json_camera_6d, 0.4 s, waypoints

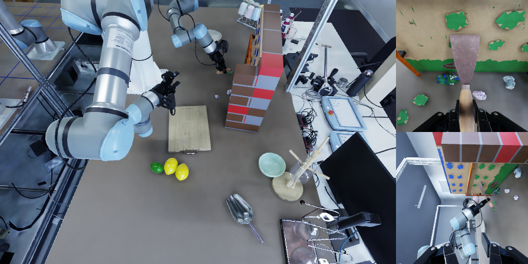R -102 -268 1012, 57 -65 50, -1 61 80, 55. L 180 -409 1352, 56 56 61, -19 80 -57, 28. Camera 1000, 1 -58 -82
{"right": {"position": [-0.102, -0.268, 1.012], "rotation": [0.820, 0.462, -0.337, -0.014, 0.606, 0.795], "gripper": 0.055}, "left": {"position": [0.180, -0.409, 1.352], "rotation": [0.805, -0.206, -0.556, -0.187, 0.802, -0.568], "gripper": 0.028}}

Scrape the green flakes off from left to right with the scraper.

{"right": {"position": [-0.102, -0.268, 1.012], "rotation": [0.820, 0.462, -0.338, -0.014, 0.606, 0.795], "gripper": 0.055}, "left": {"position": [0.183, -0.421, 1.335], "rotation": [0.798, -0.215, -0.563, -0.187, 0.800, -0.570], "gripper": 0.000}}
